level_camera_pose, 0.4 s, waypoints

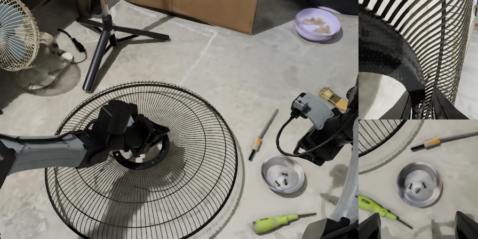R 290 654 395, -26 92 30, 70 -4 71, 69. L -45 777 500, 73 51 45, 42 -86 29, 19. Camera 879, 0 82 57, 100 0 0
R572663349474592530570496571069 L489694375573551545542414529019

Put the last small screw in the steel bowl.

R572664347474593527570499571070 L488696376572552547544414528000
